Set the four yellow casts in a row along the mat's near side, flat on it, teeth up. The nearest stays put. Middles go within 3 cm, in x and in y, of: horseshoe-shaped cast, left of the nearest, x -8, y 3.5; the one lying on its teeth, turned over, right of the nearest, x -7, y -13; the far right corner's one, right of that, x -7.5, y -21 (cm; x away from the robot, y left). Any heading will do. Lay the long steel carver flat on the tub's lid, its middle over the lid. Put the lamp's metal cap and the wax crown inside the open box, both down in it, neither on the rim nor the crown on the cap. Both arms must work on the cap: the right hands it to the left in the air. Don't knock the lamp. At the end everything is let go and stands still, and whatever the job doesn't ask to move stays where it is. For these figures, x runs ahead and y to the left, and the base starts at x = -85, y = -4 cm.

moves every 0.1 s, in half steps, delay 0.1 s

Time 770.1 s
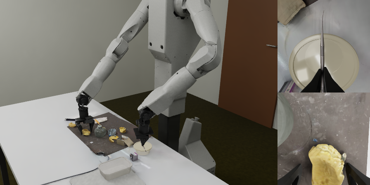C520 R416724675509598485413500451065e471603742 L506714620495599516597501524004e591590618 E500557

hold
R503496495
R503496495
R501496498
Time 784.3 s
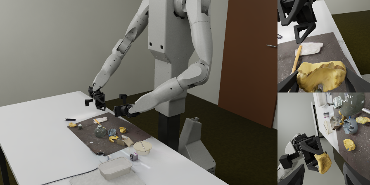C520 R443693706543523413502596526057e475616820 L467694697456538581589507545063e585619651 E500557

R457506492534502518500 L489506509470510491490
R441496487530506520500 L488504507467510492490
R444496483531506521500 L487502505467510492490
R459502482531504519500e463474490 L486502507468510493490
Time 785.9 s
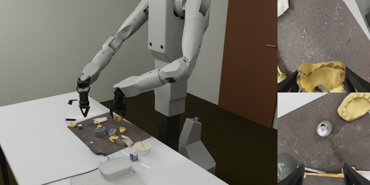C520 R409706696500598481476519595057e458608793 L465712701494598517599504510063e559614650 E500557

R471510478519502511500 L485508504482506495490
R481510482514502507500 L486506503483504496490
R481514492513502506500 L490510500485502497490
R482516495512502508500e494484455 L491510499487502498490e480502523
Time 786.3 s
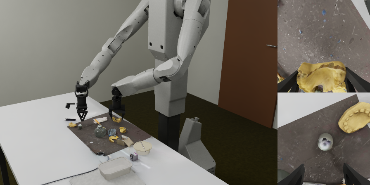C520 R406710694495600492477507597057e459608781 L464714701498600506600501507063e553614653 E500557

R486510493508502506500e494484462 L495508504491502496490
R485500490505502503500 L498506503492502497490
R490500490 L497506505
R495506494 L498508503
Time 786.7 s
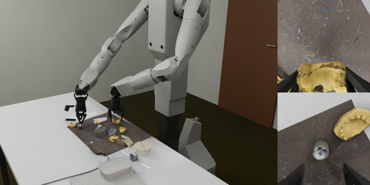C520 R403713693492600498478500597057e459607774 L463717701500600500600500505063e550615656 E500557

R498512499 L499510502
R499510502 L497510501
R500504500 L499504502
L499500504
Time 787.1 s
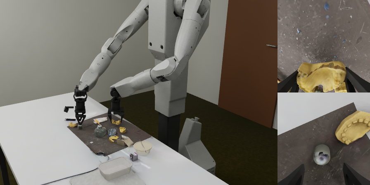C520 R403715693492600498478500598057e459607772 L463718700500600499600500505063e549615657 E500557

L499498504
L498498503
L498498503
L498498503
L499496502
hold
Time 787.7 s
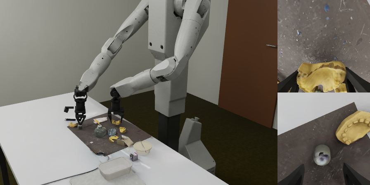C520 R403716693492600498478500598057e459607772 L462718701500600499600500505063e549615657 E500557

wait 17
R500502500 L500502500
R499508497 L501506503
R501508496 L501506503
R503506492 L501506503
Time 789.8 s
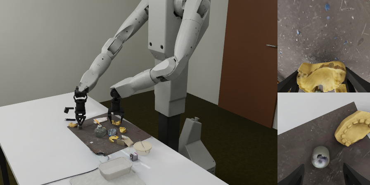C520 R403718694491600499478500598057e460607771 L463719701500600499600500505063e549615658 E500557

R498506492 L498506503
R498504492 L498506503
R499506497 L499506504
R499508497 L499506504
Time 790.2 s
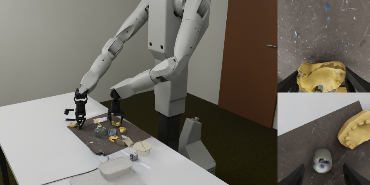C520 R403720693491600498478500598057e461607767 L462721701500600499600500505063e549616659 E500557

R499506497 L501506503
R499506497 L499506502
R499506494 L501508503
R499506497 L501506503
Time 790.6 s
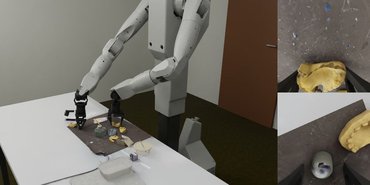C520 R403723693491600498479500598057e462607765 L462723701500600499600500505063e549616660 E500557

R501500496 L499506504
R501496496 L499506504
R499494497 L498506503
R498494499 L501508503
